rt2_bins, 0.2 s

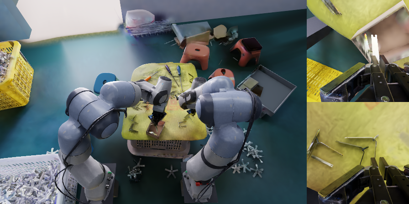R 405 -327 47, -12 -6 -99, 62 -78 -3, 11. L 302 -50 111, -37 16 -91, 44 -84 -32, 10. Camera -190 -26 1188, 52 -1 -85, -2 -100 0

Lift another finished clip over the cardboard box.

0 128 128 128 128 128 126 221 128 128 128 128 128 128 255
